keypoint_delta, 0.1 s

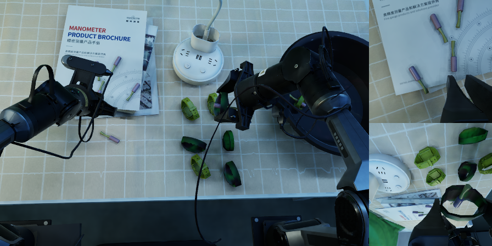R 145 706 274, -47 88 3, -12 -4 -99, 61. L -149 776 301, 10 92 38, 96 1 -28, 20. Camera 851, 8 95 31, 100 -9 0

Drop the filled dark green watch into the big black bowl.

R568495497514497514490500540 L500499501506498501497498503
